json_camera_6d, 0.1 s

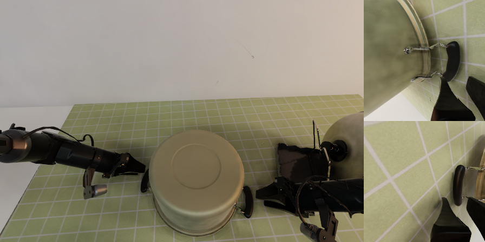R 210 197 430, -64 34 68, -70 -63 -34, 31. L -128 141 489, 77 37 52, -64 36 68, 32. Camera 489, -4 -66 -75
{"right": {"position": [0.210, 0.197, 0.430], "rotation": [-0.317, 0.694, -0.646, -0.698, -0.632, -0.337], "gripper": 0.031}, "left": {"position": [-0.128, 0.141, 0.489], "rotation": [-0.064, 0.854, -0.515, -0.635, 0.363, 0.681], "gripper": 0.032}}

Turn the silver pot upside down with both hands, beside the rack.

{"right": {"position": [0.212, 0.176, 0.379], "rotation": [-0.209, 0.781, -0.589, -0.639, -0.565, -0.522], "gripper": 0.032}, "left": {"position": [-0.128, 0.122, 0.444], "rotation": [-0.071, 0.873, -0.483, -0.590, 0.354, 0.726], "gripper": 0.032}}
